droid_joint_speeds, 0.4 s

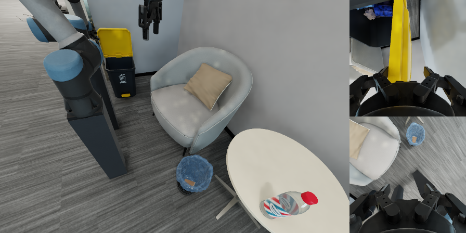R joints -203 -117 117 -88 -90 17, 322 -245 1052, -3 0 -100, -65 -76 2, 85. L joints -89 -20 70 -127 -155 -66, 86 977 641, 91 -9 -41, 17 97 16, 85. Camera 161 -823 1242, 33 59 -74, 92 -38 11

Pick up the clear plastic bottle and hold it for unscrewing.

[0.00, 0.00, 0.00, 0.00, 0.00, 0.00, 0.00, 0.04, -0.02, -0.05, 0.15, 0.02, 0.05, 0.00]
